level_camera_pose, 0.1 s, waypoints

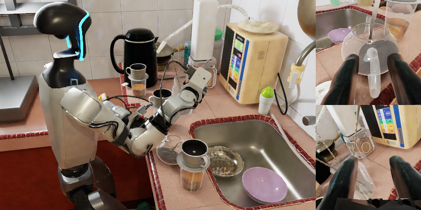R 144 433 831, 42 11 90, 82 38 -43, 36. L -5 580 725, 83 21 -51, -52 -1 -85, 34. Camera 738, 0 53 85, 100 0 0
R536608458542511590582538457036 L499645431583521449448499415034

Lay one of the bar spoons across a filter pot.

R536608458543511590582538456036 L491642436583522449448499415034
